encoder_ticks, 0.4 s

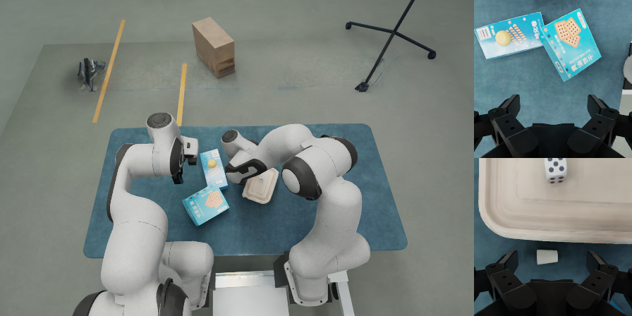R joints 10 25 21 -129 -25 139 116, 425 -5 26, -8 -20 -98, -94 35 1, 85. L joints 0 -40 1 -154 0 113 45, 329 251 298, -1 0 -100, -100 -1 1, 85. Camera -111 46 1215, 47 -1 -88, -3 -100 0
2162,2327,2286,580,1765,3634,3369,85,2044,1590,2055,299,2051,3331,2557,85

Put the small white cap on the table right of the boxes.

2169,2343,2280,591,1757,3640,3377,85,2044,1590,2055,299,2051,3331,2557,85
